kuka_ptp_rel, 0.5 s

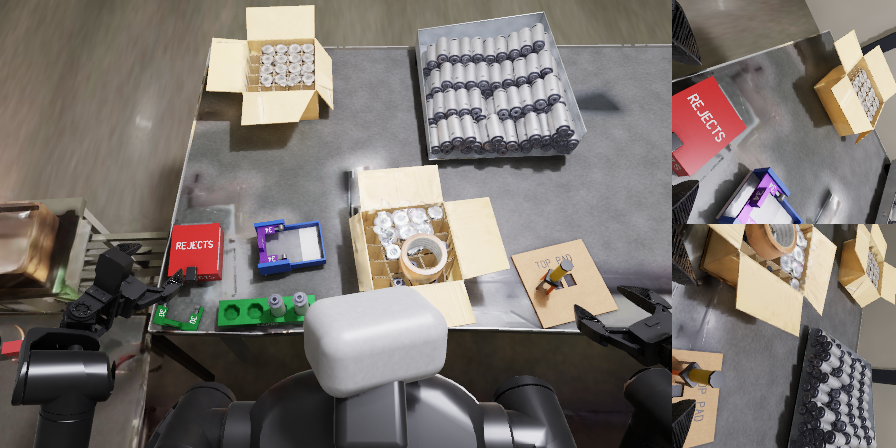R joints 22 -24 -70 -151 5 74 96, 271 -444 263, 75 31 -58, 38 -93 0, 92. L joints 43 39 62 -148 36 56 -38, 367 405 222, 78 -25 -57, -45 -86 -24, 92. Camera -38 29 1153, 46 2 -89, 1 -100 -1

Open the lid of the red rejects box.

L: PTP_REL {A1 9.65, A2 6.46, A3 -5.21, A4 2.02, A5 20.27, A6 -9.85, A7 28.74}
